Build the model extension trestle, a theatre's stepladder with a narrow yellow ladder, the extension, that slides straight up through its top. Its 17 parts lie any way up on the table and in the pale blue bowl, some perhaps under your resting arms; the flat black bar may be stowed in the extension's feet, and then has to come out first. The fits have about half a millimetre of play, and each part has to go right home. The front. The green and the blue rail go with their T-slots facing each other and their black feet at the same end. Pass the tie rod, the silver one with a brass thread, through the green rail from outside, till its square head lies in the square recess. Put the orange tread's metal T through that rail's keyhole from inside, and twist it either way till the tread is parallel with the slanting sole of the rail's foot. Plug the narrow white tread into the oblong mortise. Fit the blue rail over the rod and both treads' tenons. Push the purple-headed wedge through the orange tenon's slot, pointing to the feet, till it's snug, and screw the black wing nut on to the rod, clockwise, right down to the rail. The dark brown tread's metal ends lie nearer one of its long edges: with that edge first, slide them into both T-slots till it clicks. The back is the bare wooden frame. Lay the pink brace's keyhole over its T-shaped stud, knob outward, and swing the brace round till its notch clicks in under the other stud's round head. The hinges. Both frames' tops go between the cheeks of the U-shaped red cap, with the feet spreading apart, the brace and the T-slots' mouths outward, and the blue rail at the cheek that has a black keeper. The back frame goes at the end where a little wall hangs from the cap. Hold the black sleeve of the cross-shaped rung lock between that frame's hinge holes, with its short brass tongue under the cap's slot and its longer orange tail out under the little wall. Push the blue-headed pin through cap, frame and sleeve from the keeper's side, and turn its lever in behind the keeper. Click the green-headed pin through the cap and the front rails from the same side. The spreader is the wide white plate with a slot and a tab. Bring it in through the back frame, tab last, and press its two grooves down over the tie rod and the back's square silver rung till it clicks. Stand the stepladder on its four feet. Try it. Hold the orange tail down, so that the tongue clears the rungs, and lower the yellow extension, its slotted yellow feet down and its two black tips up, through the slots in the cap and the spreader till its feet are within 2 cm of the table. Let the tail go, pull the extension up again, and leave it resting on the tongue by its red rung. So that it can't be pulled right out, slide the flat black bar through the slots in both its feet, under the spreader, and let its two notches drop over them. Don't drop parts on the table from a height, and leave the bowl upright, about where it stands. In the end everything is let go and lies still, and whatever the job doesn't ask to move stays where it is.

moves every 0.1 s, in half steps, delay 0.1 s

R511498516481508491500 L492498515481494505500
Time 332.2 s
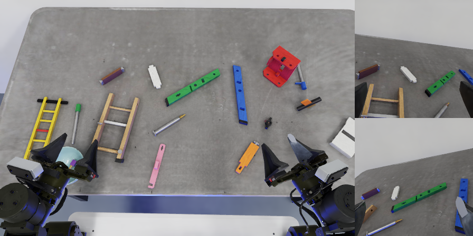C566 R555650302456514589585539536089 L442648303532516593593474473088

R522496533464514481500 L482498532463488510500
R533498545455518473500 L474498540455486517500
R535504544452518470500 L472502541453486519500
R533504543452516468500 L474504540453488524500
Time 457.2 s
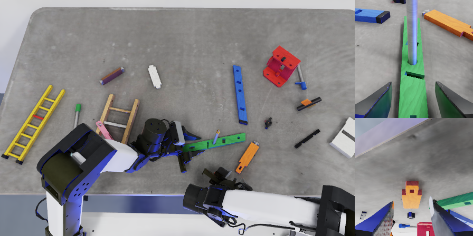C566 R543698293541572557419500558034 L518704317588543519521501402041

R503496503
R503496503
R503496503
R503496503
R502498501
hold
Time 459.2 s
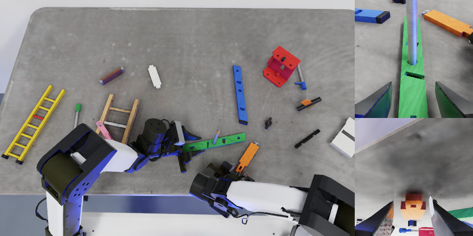C566 R548706300543570557419501559034 L518704317588543519521501402041

R501504504
hold
R500502500500500500466
R500502500500500500466
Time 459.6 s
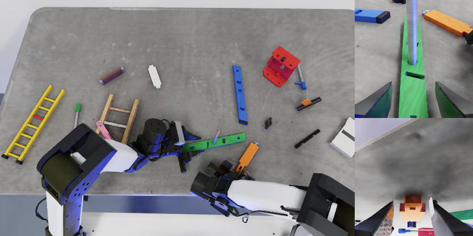C566 R548706301543570557419501559021 L518704317588543519521501402041

R500502500500500500480
R499502498499500502486
R499502498499500502486
R499502498499500502486
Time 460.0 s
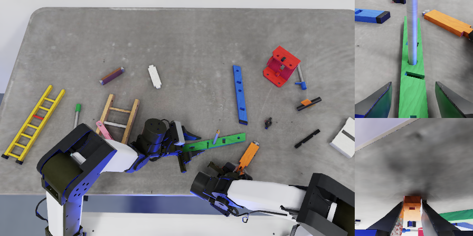C566 R548706301543570558419501559015 L518704317588543519521501402041

hold
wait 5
R498480501 L455486488
R498458501501502502490 L412474475501500502500
R491448505509514516490 L399470472
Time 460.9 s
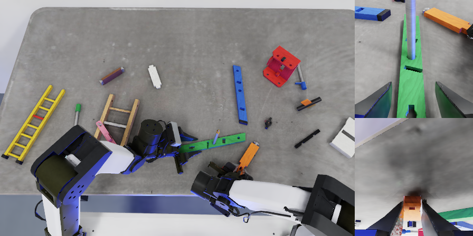C566 R548702301541571557419500559015 L509701316588543521523501403041

R485452506517526531490 L408476467
R477464508519534540490 L429484470
R476472511521538544490 L446486476496504499500
R476478511519540545490 L466494482475500501500
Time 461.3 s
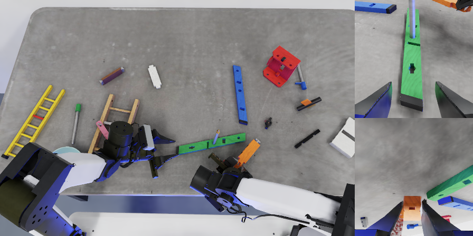C566 R544695302535574557436474572015 L494696311588544520523500403041

R475478513519540547490 L478498487454496500500
R473480514519538547490 L492500492440492502500
R471480514517538547490 L499500496438490503500
R467480515518540549490 L505500496437488503500
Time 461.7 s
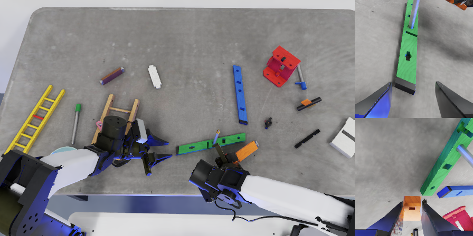C566 R539693303527577557464453581015 L492696311586550510529469409041

R467478515518540549490 L507500496437488503500
R467478515516540550490 L507500496437488505500
R467478517516540550490 L508498498437486505500
R466476518514540552490 L510496497438486507500
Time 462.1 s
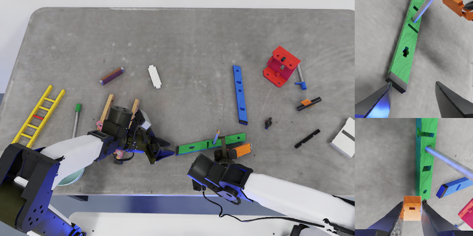C566 R534690305518579558499441581015 L494696312583555498538440430041

R466476518514542552490 L509494495438484507500
R464474518514542552490 L509494495438484509500
R464474518512540551490 L509494495438484509500
R464472520511540553490 L509494495441484510500
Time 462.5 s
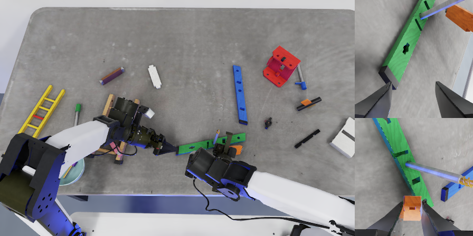C566 R529687307510580559531441575015 L495695312581557488548424456041

R464470520511540553490 L509494493439484511500
R464470520511540553490 L507494496439484511500
R464470520509540554490 L507494496439482513500
R464468520507540554490 L505494496439482513500
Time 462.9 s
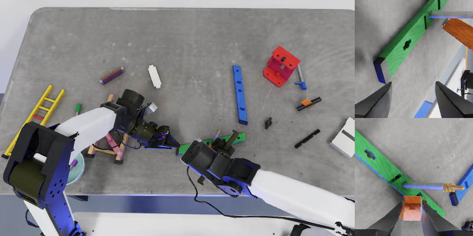C566 R523683310499579561566455560015 L497694312578557475558419495041

R464466520507540554490 L505494496440482515500
R464466520505540555490 L504496499440482515500
R464468520505538555490 L502494499442480514500
R464470520503538555490 L501496498461486509500
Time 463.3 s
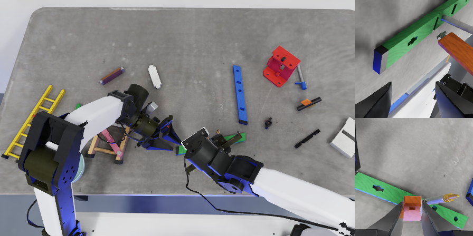C566 R517679312489577563588479542015 L498694313576554465564428528041

R465472522503538557490 L501496496480494503500
R469488521502534551490 L501496498492498500500
R472502518502530545490 L502496499
R483504513501518527490
